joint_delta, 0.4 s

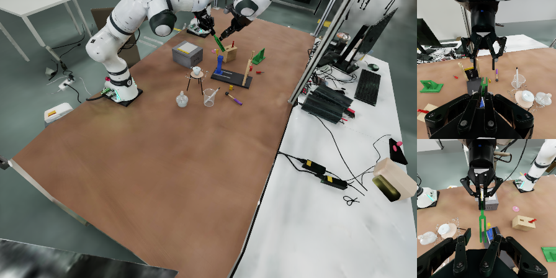R joints 14 47 39 -56 5 77 -120, 436 -46 313, -61 13 -79, 20 98 1, 58. L joints 32 -40 -93 -127 15 160 -73, 354 -30 311, 78 -16 -60, -21 -98 -1, 10. Camera 860 -1147 876, -22 54 -81, 89 46 7

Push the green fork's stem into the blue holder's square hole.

R482471508412502557489501 L498511503498498500508490
